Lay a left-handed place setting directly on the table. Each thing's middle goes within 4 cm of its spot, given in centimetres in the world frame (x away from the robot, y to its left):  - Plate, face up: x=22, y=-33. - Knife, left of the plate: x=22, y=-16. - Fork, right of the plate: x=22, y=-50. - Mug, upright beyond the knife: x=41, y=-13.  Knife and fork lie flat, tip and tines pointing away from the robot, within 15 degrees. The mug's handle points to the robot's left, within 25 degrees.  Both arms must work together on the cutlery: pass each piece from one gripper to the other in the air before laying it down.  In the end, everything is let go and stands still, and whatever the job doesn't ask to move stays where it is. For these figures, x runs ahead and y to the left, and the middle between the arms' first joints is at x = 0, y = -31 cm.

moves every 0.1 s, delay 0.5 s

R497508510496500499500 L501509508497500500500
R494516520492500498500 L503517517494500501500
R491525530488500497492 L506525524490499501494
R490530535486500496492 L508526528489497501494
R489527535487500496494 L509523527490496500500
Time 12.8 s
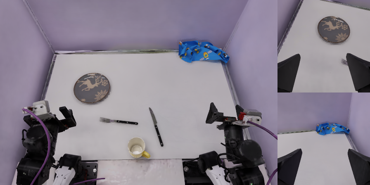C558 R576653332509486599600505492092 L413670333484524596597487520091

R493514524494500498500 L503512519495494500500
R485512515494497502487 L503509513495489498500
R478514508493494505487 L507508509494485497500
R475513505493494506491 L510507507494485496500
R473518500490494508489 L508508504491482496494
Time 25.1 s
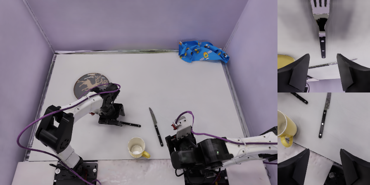C558 R532697312467562571590500543062 L471730348515599499518499598054

L501509500
L501510501
L501511501
L501511501
L501512501
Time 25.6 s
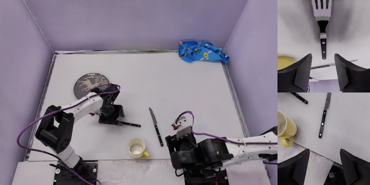C558 R532697312467562571590500543062 L470731348515599498517499598044

L501513501
L500515500
L500515500
L500515500
L500515500
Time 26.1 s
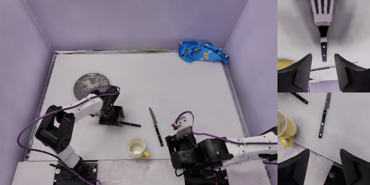C558 R532697312467562571590500543062 L471733348516599500517497598044

L500516500
L500515499
L500515500
L500515500
L500516499
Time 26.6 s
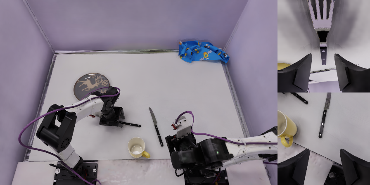C558 R532697312467562571590500543062 L471736348516599500517497598044

L499515499
L499516499
L500500500500500500500
hold
L500500500
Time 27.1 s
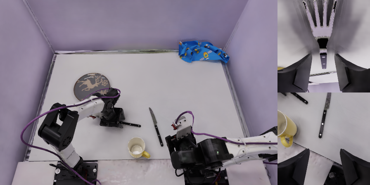C558 R532697312467562571590500543062 L471739348516599500517497598044

hold
L500500501501500500486
L500501501501500500486
L500501501500500500460
L500501501500500500469
L500501501500500500481
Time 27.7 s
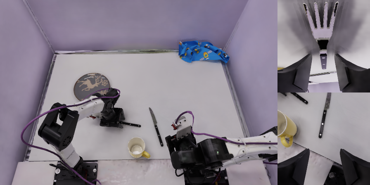C558 R532697312467562571590500543062 L471739348517599500517497599044

L500501500500500500488
L500501500500500500488
L500501500500500500488
L500487500
L500474500
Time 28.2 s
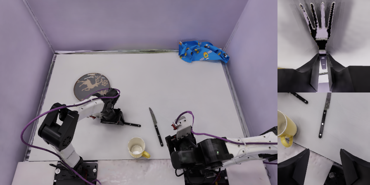C558 R532697312467562571590500543062 L471739348517599501517496598012

L506460497499504500490
L514449497500508500490
L518450496500510500490
L526466486499517501490
L532481476497524502490
L539490473497529503490
L542495474496532503490
L543497476497532503490
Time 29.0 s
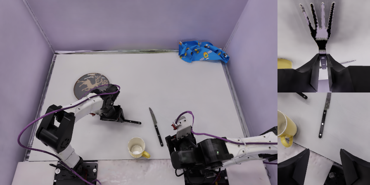C558 R532697312467562571590500543062 L473728351518598502518495598012

L542497477497532502490
L542495476497532502490
L542494476497533502490
R495511497498498499500 L540495475497532502490
R490523495495496497500 L538495475497531503490
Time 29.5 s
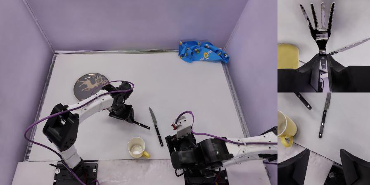C558 R532697312467562571590500543062 L487724344515599496547497588012

R484536493493494496500 L527496478497525503490
R479543492491493495500 L518497481497520503490
R475542492490492496500 L509498484497515503490
R479528492492493499500 L504497488497511502490
R479522498494494501500 L504497490498508501490
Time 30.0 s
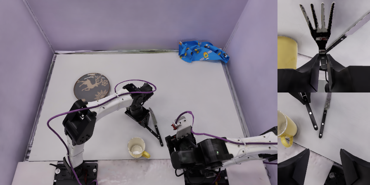C558 R531699311466563570590500544062 L504723338511599491574497567012

R481518502496495503500 L502498491498506501490
R483520507497496501500 L503498491498506501490
R485518506497496501500 L503498492498505501490
R485512503498496502500 L503498492498505501490
R487509503498496502500 L503499493498504500490
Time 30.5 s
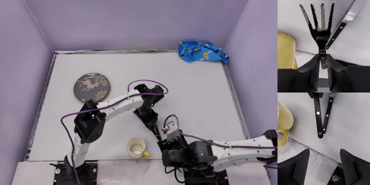C558 R526713310468571562587497548062 L509722335508599489583499555012

R489508503499497502500 L502499495499503500490
R491509505 L500500497
R492509504
R492508504
R492508505
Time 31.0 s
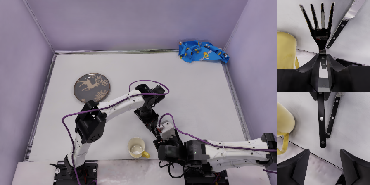C558 R523719313467573560587498550062 L510722333507599488585500552012

R493506503
R494504502
R495502500
R496502500
R497502500
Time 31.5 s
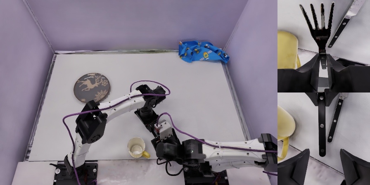C558 R521721315467573560587498550062 L509722333506599488586501551012

R497502499
R498502499
R499502499
hold
hold
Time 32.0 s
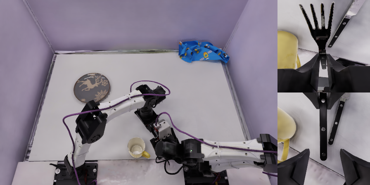C558 R520722315466573560586499551062 L509722333507599487586501551012

hold
hold
R500499501500500500460
R500499501500500500460
R500499500500500500460
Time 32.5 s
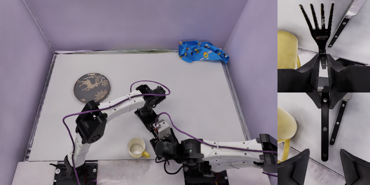C558 R520723315465573559586499551062 L509722333507599487586501551012

R500499500500500500477
R499499499500500500482
R499499499500500500491
R499499500500500501492
R500499500500500501492
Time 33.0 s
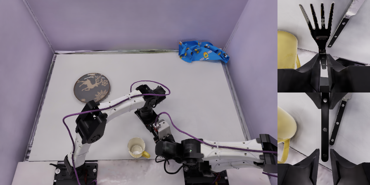C558 R520723315466573559586499551019 L510722333507599488586500551012

L500500500499500501527
L500500500499500501526
L500500500500500500524
hold
hold
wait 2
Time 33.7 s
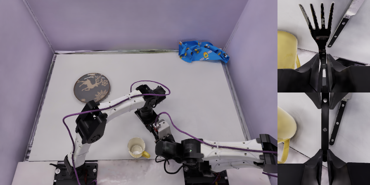C558 R520723315466573559586499551010 L510722333507599487586500551036

R502505496 L497493504
R505509492 L495486508
R507512489 L493479512
R507511488 L492475514
R510506498501506501492 L486478507502503503500
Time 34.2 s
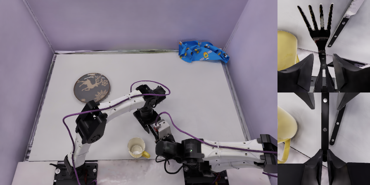C558 R520722315465573559586500551010 L510722333507599487586500551037

R515502508502511500492 L480483498504506506500
R524499519502518499492 L473481486509511510510
R532500524502522498492 L467475480514515511510
R529500521502519498492 L472474482513513509507
R533501521501520497492 L468472479515514509506
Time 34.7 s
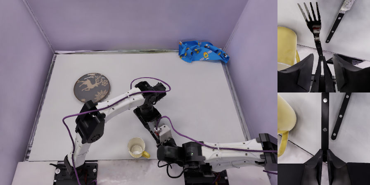C558 R522727311464574556584501554010 L510715335509599489586498551037

R536501523501521496492 L465475482517515510506
R531501520501518496492 L469485487514512510500
R533502519500519496492 L468484484516514510505
R535502519500520496492 L467483485518515509500
R537510521500521496492 L460484481521517511505
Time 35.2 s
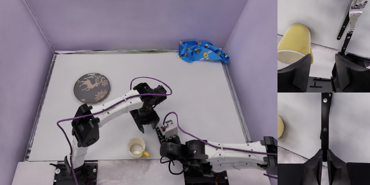C558 R528726316473575561592503538010 L504709328500600498592501540048

R536518519499520496492 L460481478523519510500
R525524511499513496492 L460482480525519508500
R512524507500507498492 L461486483526519508500
R501519504 L462490486526517507500
R498516503 L465491489526516506500
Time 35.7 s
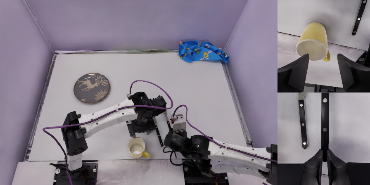C558 R539726324490575565599502513010 L494704319491598515597505524057

R497509504 L472492495523511504500
R497504504 L477493500520508502500
R498501503501501500522 L485494507515503501500
R500501502501501500522 L489496511511500501500
R501501501500501499519 L493496512508499501500
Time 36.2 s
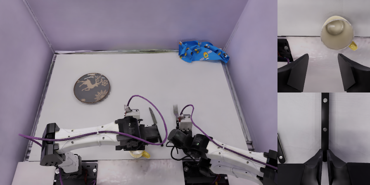C558 R546735326499577564600499502010 L482700306493591541600509498058

R502502501 L494496511507499501500
R503502501 L494497510506499501500
R502501501 L494497510506499501500
R502500501 L494498508505499501500
R502489500 L495498506504500501500
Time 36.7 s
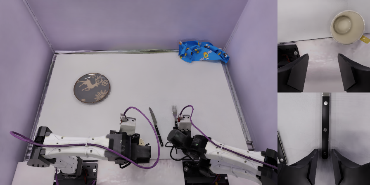C558 R545736327498576565600501502030 L477699303496586551599510491058

R501478500 L497498504
R495466504496499500500 L499499502
R488456508493497500500
R480470512485494499507
R475490509478490497507
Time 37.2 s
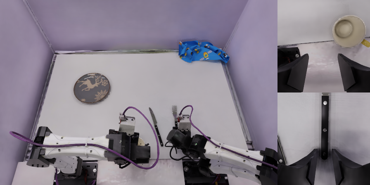C558 R545736327499576565600500502030 L476698305495583555599511492058

R471505508474488496509
R466507507473486498500
R461502509474486501507
R460500511475486502505
R463502509475487501507
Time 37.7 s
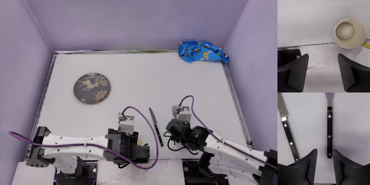C558 R541725333500581559600500500037 L476698306495582557599511492058

R469502505476488500505
R476500500479490500500
R481498498482491500500
R486497496484492500500
R488496496486494500500
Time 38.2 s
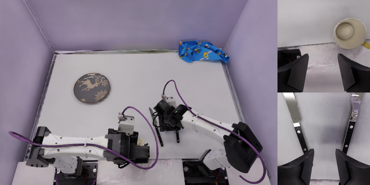C558 R529730340500595531599496512046 L476698306495582557599511492058

R490496496487495500500
R491496496488495500500
R494495494491496500500
R494495494491496500505
R494495495491497500505
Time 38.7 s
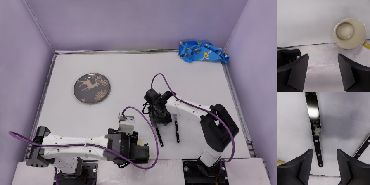C558 R521732344500599513598498520049 L476698306495582557599511492058

R491495497490497500500
R493496496492497500500
R497495494493498500500
R499494492495498501500
R499493493495498501500
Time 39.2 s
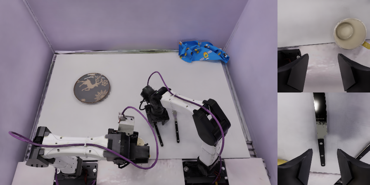C558 R519732344501600506597498523054 L476698306495582557599511492058

R498493494496498501500
R498493494496498501500
R498494495496499501500
R499497496497499501500
R500499497
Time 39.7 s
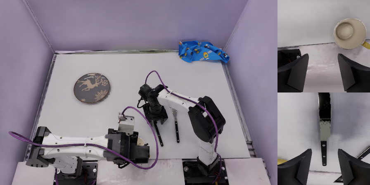C558 R517733345502600503597498524054 L476698306495582557599511492058

hold
hold
hold
hold
R500504500501501500491
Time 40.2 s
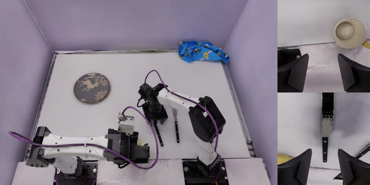C558 R517731344501600499597500526054 L476698306495582556599511492058

R501506499501501500491
R501509498501501500493
R503511496
R503511496
R502511497
R500512499
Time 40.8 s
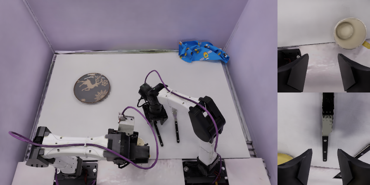C558 R517731344501600499597500526045 L476698306495582556599511492058

R500514499
R500513499
R500514498
R500514498
R500514498
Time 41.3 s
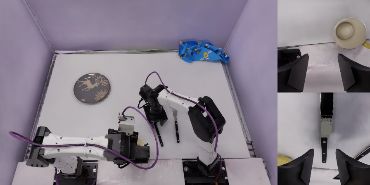C558 R518734343501600498597500526045 L476698306495582556599512492058

R501513498
R501513498
R500514498
R500515498
R500514498
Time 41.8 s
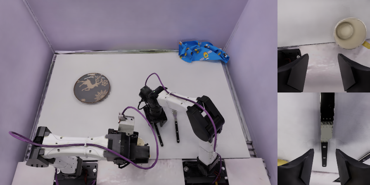C558 R518737343501600498597500526045 L476698306495582556599512492058

R501514498
R500500500500500500500
hold
R500499500
hold
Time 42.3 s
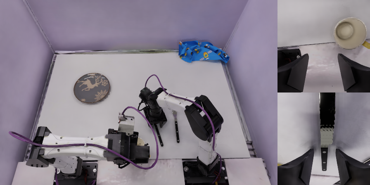C558 R518739343501600498597500526045 L476698306495582556599512492058

R499500501501500500485
R499501501501500500485
R499501501501500500460
R499501501501500500469
R499501501500500500482
R499501501500500501488
R499501501500500501488
R499501501501500500488
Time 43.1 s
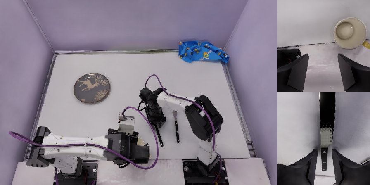C558 R518739343501600498597500526019 L476698306495582556599512492058

R500489501
R500477500
R498463500
R498452499500501501490
R499448496
R493446494500504502490
R487445492499506503490
R482446491499508504490
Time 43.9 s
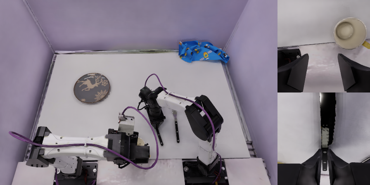C558 R517736344500600499597500526013 L476698306495582556599512492058

R474452489498511505490
R468460485497512505490
R464467484496514505490
R460477485495515504490
R458482487495517504490
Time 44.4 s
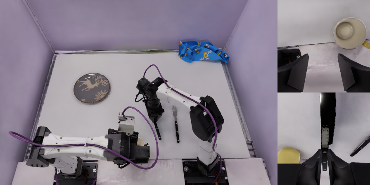C558 R512720348498600500597502523013 L476698306495582556599512492058

R457485488496517505490
R455488488497518506490 L496502502502501501500
R453490489497519507490 L493503504504503502500
R452492491498519508490 L490505506507504503500
R452501492498519508490 L485505511511507503500
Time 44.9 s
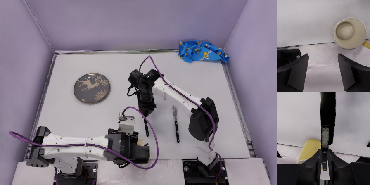C558 R498708346490599501599510510013 L476698306495582556599512492058

R452508494499518508490 L481503515516510502500
R456510496500516508490 L481501516516511501500
R461511499501513508490 L480501520519513501500
R466510500502511508490 L480504524522514501500
R476504501502508507490 L486502521518511500500
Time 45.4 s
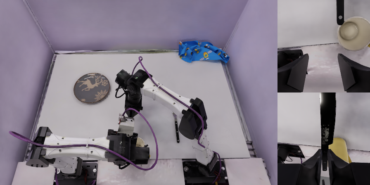C558 R482706344484599502598516492013 L473701306492581558598517490058

R484503499501506505490 L494503523515509499500
R490503497500504503490 L502502525511506497500
R493503496 L501506526510505498500
R494502496 L501505525508503498500
R495502496 L504500520507503497500
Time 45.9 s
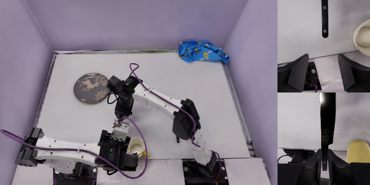C558 R470711344478598505595522479013 L462707311497569572594526479058

R496501496 L505499517506502497500
R497500497 L504498515506502497500
R498499499 L503499515505501497500
L502499515505500497500
L503498515504500497500
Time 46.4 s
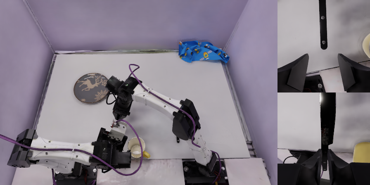C558 R469712344477597505594524476013 L462711317501564577593527475058

L503499514504500497500
L503497511504500497500
L502496508504500497500
L502495506504499497500
L500495506503499497500
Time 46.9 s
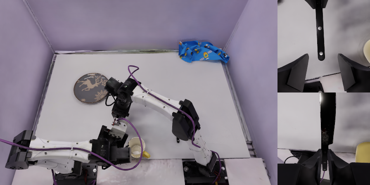C558 R468712343476597506594524475013 L462713321503563577592528474058

L500495506503498498500
L499495506503498498500
L499495505503498498500
L500496504503499498500
L500497502
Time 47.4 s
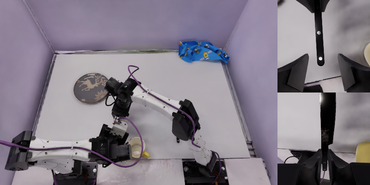C558 R468712343476597506594524475013 L463713322504563578592528473058

hold
hold
hold
hold
L500501499500500500460
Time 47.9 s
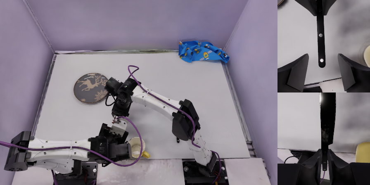C558 R468712343476597506594524475013 L463712323504561579593526475058

L500501499500500500460
L500501500500500500460
L500500499499500500480
L501500500499500500486
L501500500499500500491
